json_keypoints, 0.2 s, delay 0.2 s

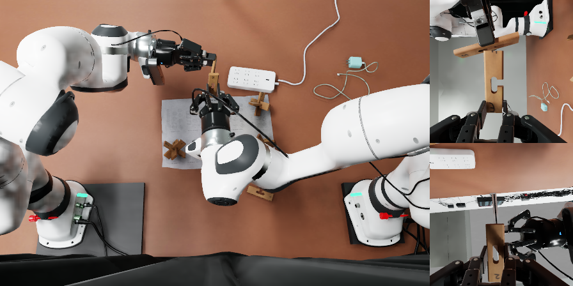R 273 22 322, 97 5 -24, -3 100 7, 27. L 375 26 313, -18 -98 0, 1 0 -100, 27. Camera -165 29 1102, 33 -1 -94, -1 -100 1
{"right": {"points": [157.0, 16.8, 351.0, 274.0, -1.1, 320.3, 272.5, 45.9, 323.5]}, "left": {"points": [396.5, 143.6, 312.5, 375.4, 25.5, 289.3, 374.9, 25.7, 336.2]}}

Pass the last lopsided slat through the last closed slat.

{"right": {"points": [163.0, 22.9, 349.2, 279.7, 19.8, 319.5, 278.8, 40.2, 320.9]}, "left": {"points": [396.3, 143.5, 312.5, 375.1, 25.4, 302.6, 374.9, 25.4, 322.9]}}
